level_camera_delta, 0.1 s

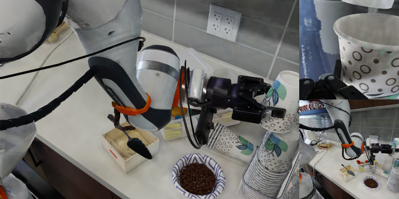R 289 457 459, 95 -7 -31, 31 11 94, 75. Camera 797, 0 70 72, 100 0 0

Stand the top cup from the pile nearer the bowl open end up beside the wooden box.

R426496546463501509501
